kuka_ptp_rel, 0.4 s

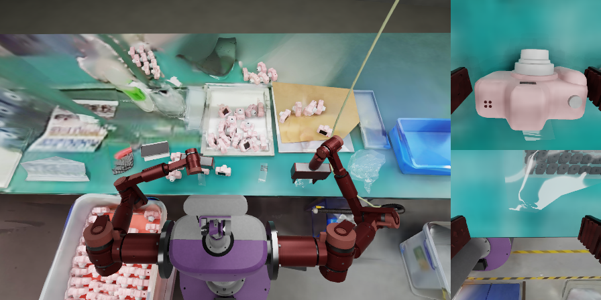R joints 147 -43 -115 -106 71 128 39, 375 -401 79, -1 1 -100, -1 -100 -1, 92. L joints 27 81 -22 -100 -46 105 -68, 464 125 45, 22 -3 -97, -12 -99 0, 92. Camera -113 -39 1284, 48 3 -88, 2 -100 -2

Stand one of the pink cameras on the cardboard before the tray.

L: PTP_REL {A1 -4.51, A2 1.28, A3 -5.19, A4 -0.67, A5 -7.43, A6 7.78, A7 -0.39}
